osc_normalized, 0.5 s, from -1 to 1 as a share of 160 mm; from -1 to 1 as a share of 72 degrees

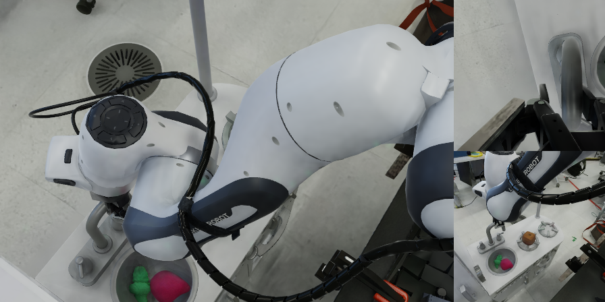R 732 230 150, 23 7 -97, -96 20 -21, 35. Camera 363 382 1061, 25 -35 -90, -81 -59 0

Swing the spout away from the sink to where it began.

[0.000, 0.000, 0.000, 0.000, 0.000, 0.002, 0.20]
